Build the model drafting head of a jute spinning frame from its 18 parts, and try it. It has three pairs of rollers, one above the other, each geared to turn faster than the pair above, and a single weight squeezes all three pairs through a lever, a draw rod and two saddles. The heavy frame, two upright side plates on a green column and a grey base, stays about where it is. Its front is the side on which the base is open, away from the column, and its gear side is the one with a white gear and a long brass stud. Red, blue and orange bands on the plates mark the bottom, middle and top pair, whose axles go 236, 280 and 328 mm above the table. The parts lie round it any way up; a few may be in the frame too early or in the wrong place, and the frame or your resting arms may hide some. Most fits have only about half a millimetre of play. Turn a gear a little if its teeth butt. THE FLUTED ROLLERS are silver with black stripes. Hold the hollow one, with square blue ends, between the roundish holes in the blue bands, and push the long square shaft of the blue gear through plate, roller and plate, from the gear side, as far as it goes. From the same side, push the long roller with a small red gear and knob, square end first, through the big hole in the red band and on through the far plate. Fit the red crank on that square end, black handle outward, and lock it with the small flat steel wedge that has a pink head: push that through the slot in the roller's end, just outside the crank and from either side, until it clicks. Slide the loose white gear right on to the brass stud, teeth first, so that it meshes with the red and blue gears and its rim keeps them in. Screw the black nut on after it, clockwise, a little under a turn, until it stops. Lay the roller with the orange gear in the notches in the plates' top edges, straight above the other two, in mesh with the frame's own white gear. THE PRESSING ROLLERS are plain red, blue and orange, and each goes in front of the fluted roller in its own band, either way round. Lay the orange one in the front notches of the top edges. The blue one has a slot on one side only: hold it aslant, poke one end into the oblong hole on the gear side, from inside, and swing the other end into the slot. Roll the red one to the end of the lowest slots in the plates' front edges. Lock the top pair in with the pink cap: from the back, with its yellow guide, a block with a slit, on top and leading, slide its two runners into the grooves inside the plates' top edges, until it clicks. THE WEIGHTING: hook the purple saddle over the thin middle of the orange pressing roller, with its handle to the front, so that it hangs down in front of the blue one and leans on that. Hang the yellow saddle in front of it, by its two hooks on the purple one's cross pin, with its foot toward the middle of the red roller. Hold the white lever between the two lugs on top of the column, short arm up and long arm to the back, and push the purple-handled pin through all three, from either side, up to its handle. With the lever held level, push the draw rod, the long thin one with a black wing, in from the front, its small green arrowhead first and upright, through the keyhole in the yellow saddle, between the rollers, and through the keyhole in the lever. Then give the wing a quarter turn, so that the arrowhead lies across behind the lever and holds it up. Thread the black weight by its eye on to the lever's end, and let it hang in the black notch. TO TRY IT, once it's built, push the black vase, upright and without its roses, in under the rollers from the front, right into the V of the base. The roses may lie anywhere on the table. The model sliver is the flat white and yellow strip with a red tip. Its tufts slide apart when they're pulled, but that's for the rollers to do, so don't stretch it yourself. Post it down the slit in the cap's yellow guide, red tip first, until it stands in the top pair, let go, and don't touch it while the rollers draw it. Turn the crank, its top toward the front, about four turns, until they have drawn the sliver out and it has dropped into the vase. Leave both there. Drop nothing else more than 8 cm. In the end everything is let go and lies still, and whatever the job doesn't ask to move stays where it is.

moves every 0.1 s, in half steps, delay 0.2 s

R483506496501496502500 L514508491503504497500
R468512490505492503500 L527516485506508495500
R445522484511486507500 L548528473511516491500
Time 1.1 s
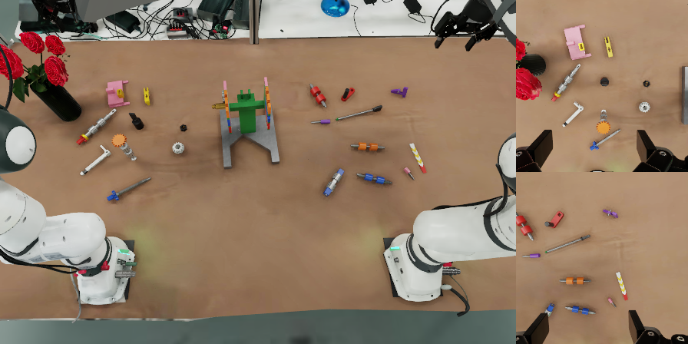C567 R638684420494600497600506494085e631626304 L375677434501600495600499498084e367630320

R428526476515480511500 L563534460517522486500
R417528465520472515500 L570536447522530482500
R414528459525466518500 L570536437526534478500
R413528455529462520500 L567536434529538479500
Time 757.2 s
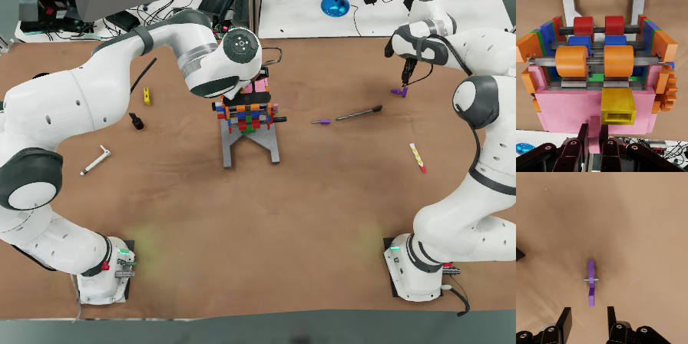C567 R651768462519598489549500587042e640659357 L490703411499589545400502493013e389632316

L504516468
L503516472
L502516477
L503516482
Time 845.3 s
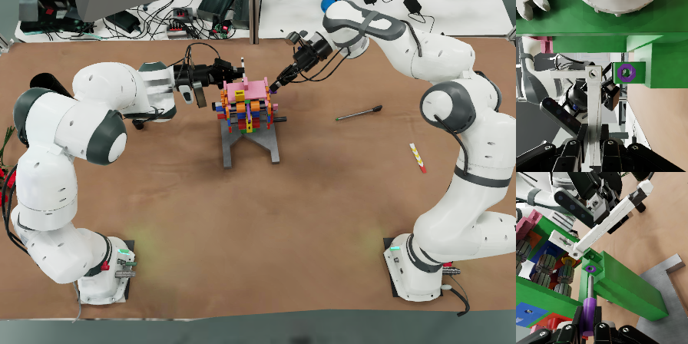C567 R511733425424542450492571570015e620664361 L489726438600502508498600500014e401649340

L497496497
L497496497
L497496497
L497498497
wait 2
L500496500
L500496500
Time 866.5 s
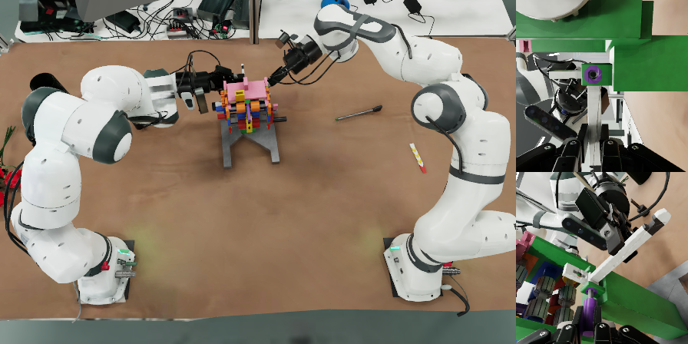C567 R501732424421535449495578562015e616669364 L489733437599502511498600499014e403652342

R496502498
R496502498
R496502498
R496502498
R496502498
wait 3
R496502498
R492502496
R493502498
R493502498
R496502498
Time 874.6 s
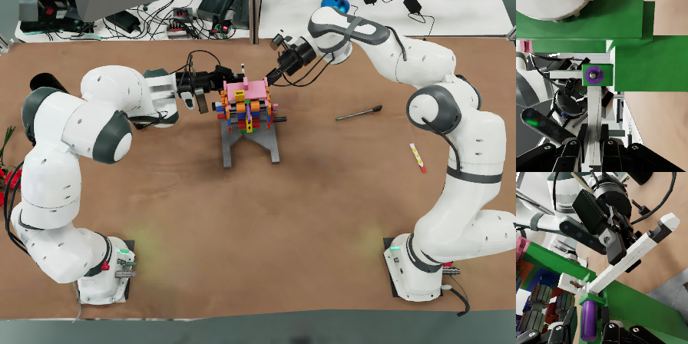C567 R496733423421535449495578562030e614671364 L489733437599502510498600499014e403652342

R515494508
R515494508
R515494508
R515494508
R515494508
R515494508
R514494507
R511496504
R507496499
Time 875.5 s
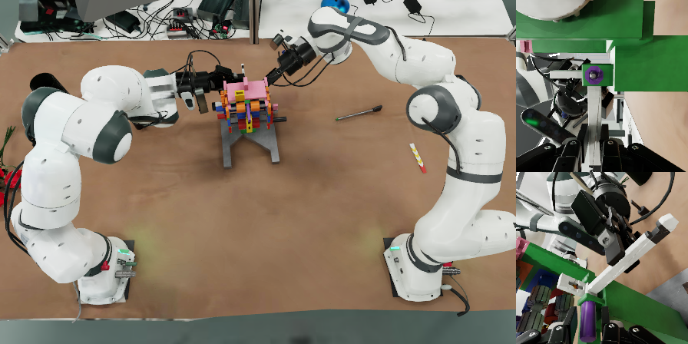C567 R497733424421535450495578562030e614671364 L489733437599502510498600499014e403652342

R503496495
R502496493
R502498493
R502498493
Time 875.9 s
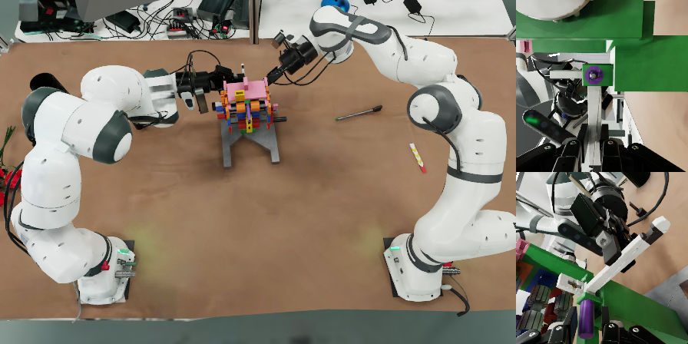C567 R498733425421535450495578562030e615671364 L489733437599502510498600499014e403652342

R502498493
R502498493
R502498493
R502498493
R502498493
R502498493
R502498496
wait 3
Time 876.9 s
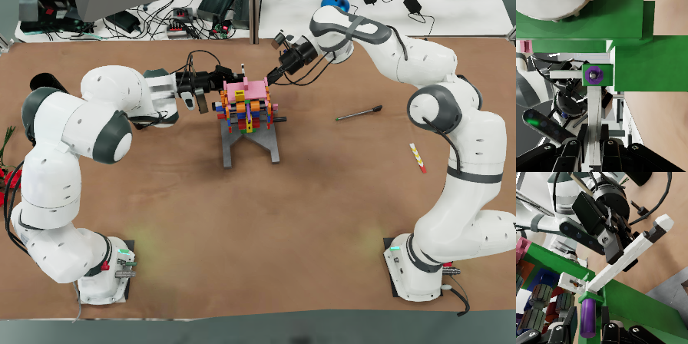C567 R498733424421535449495578562030e615671364 L489733437599502510498600499014e403652342

hold
R512494505
R523490512
R534486519
R542484525
R547482528
R550482532
R562490531505500503512
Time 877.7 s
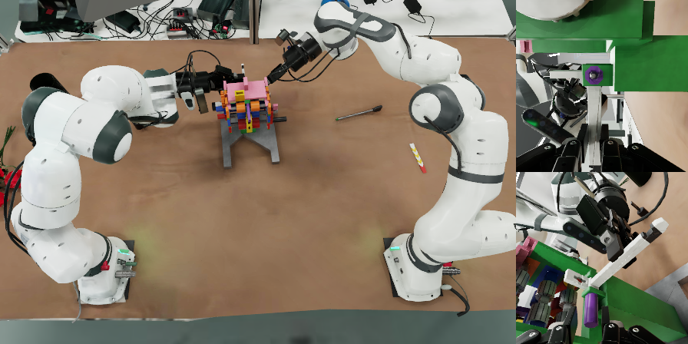C567 R503730427421535449494578562030e617670364 L489733437599502510498600499014e403652342

R575498531511500507512
R559502521511500507512
R567510515512500508500
R575518508515500508500
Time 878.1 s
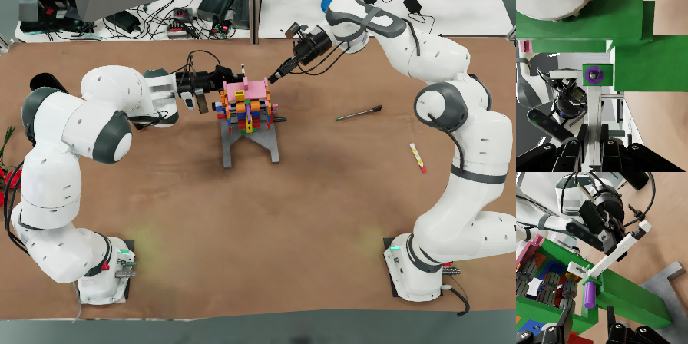C567 R513729432420535451493576565042e621670365 L489733437599502510498600499014e403652342

R585526505518500509500
R567520499514500507500
R571522498512500505500
R574524498512500505500
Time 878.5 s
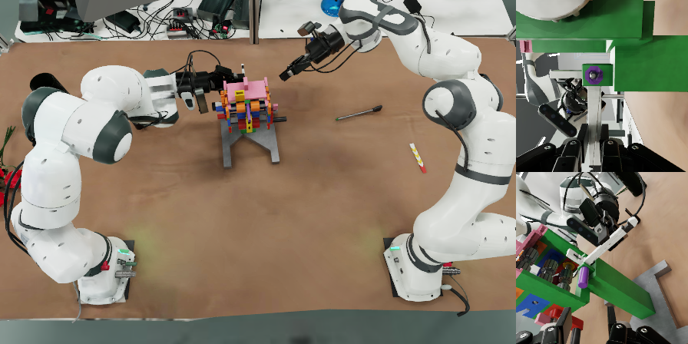C567 R523731435419535453490571570042e626668364 L489733437599502510498600499014e403652342

R582528499515500506500
R568522498512500505500
R573524497512500505500
R576526497512498505500
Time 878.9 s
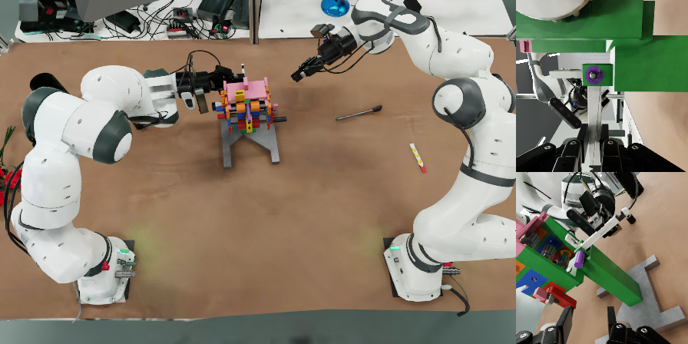C567 R534734437418536456489566574042e631667364 L489733437599502510498600499014e403652342

R584530498512498505500
R567522496509498505500
R570524499512500505500
R572526500514500507500
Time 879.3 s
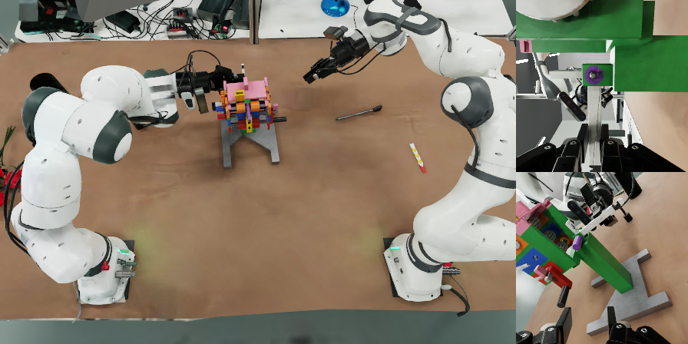C567 R545738438417536457487562577042e636666363 L489733437599502510498600499014e403652342

R581530500516500507500
R564524496512498505500
R570524496512498505500
R571526498514498507500
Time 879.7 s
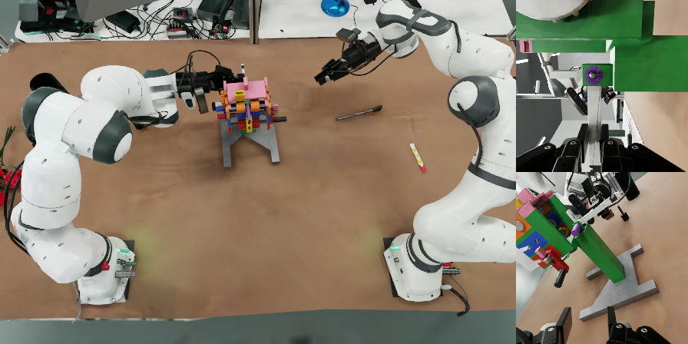C567 R557742440416536460485556581042e641666362 L489733437599502510498600499014e403652342

R580532499516498507500
R563526497512500505500
R565528500511500507500
R568530501512500508500
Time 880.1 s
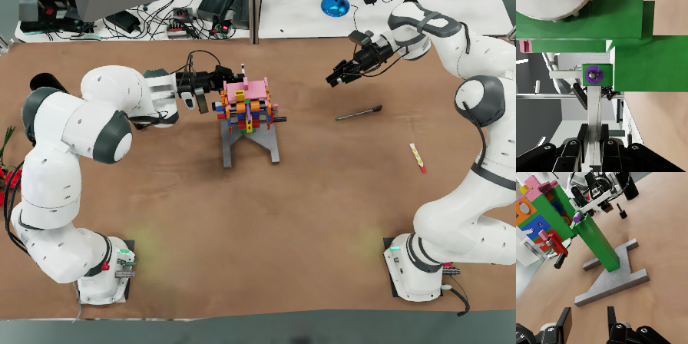C567 R568746441416537461484551585042e645666362 L489733437599502510498600499014e403652342

R578536503515498508500
R559530503512498508500
R562532503512498508500
R565534506512498508500
